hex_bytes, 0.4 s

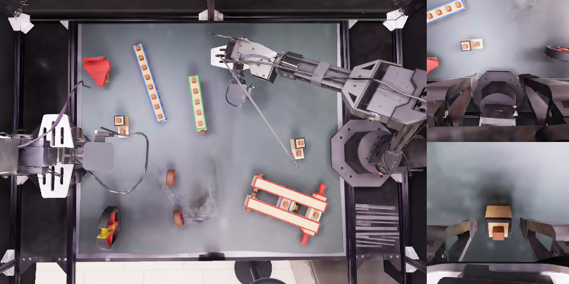R 73 815 293, 1 97 25, -100 1 0, 52. L -281 585 -3, 0 100 0, 1 0 -100, 54. Camera 846, 1 100 4, 100 -1 0

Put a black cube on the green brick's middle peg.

800802883800800800000800800800800800800000
